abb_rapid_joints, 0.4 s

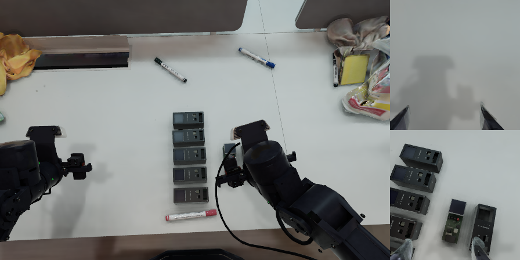R joints 37 77 68 -41 13 16, 320 -121 193, 61 18 -77, 27 -96 -1, 50. L joints 0 72 56 -37 0 1, 338 304 143, 58 -1 -82, 0 -100 1, 60. Camera 158 -3 756, 38 -2 -93, -3 -100 1
T_ROB_R: MoveAbsJ [36.8,76.6,67.5,-40.6,13.2,15.8], vmax, fine, tool0;
T_ROB_R: g_MoveTo 50.2;
T_ROB_L: MoveAbsJ [0.5,71.8,56.2,-36.8,-0.2,0.5], vmax, fine, tool0;
T_ROB_L: g_MoveTo 60.0;

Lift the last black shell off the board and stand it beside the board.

T_ROB_R: MoveAbsJ [38.8,78.5,76.6,-49.0,11.5,13.5], vmax, fine, tool0;
T_ROB_R: g_MoveTo 49.5;
T_ROB_L: g_MoveTo 60.9;
